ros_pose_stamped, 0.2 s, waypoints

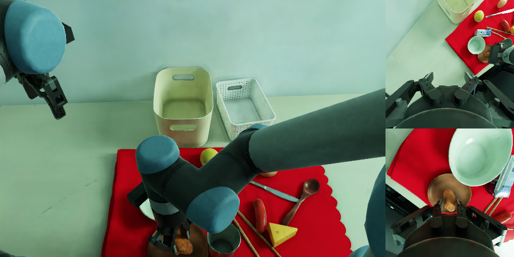R 164 41 68, -10 -10 -99, 73 -68 0, 34. L 332 297 348, 3 1 -100, -67 -74 -3, 85. Camera -163 23 788, 69 -3 -73, -4 -100 0
right_pose: {position: {x: 0.1640, y: 0.0414, z: 0.0676}, orientation: {x: 0.915, y: 0.398, z: -0.066, w: 0.026}}
right_gripper: {position: 0.0336}
left_pose: {position: {x: 0.3324, y: 0.2974, z: 0.3480}, orientation: {x: -0.933, y: 0.359, z: -0.012, w: 0.009}}
left_gripper: {position: 0.0850}

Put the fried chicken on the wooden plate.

right_pose: {position: {x: 0.1651, y: 0.0423, z: 0.0511}, orientation: {x: 0.914, y: 0.398, z: -0.067, w: 0.027}}
right_gripper: {position: 0.0000}
left_pose: {position: {x: 0.3324, y: 0.2975, z: 0.3480}, orientation: {x: -0.933, y: 0.359, z: -0.012, w: 0.009}}
